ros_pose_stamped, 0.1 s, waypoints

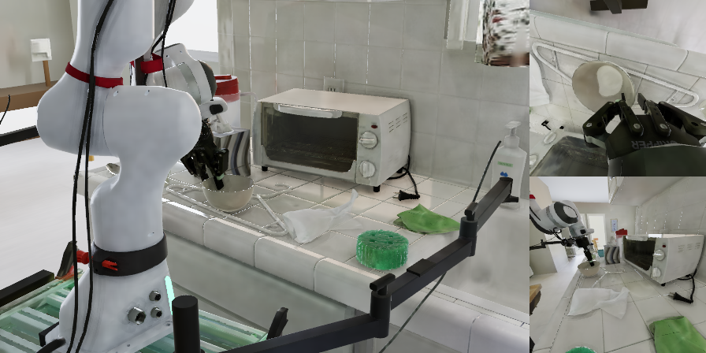R 461 168 44, 20 -17 -96, 0 98 -18, 35. Camera -646 -658 529, 81 50 -32, 52 -85 -1
pose: {position: {x: 0.4606, y: 0.1685, z: 0.0437}, orientation: {x: -0.009, y: 0.991, z: -0.088, w: 0.103}}
gripper: {position: 0.0355}

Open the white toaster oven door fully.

pose: {position: {x: 0.4554, y: 0.1770, z: 0.0837}, orientation: {x: -0.010, y: 0.991, z: -0.087, w: 0.103}}
gripper: {position: 0.0350}
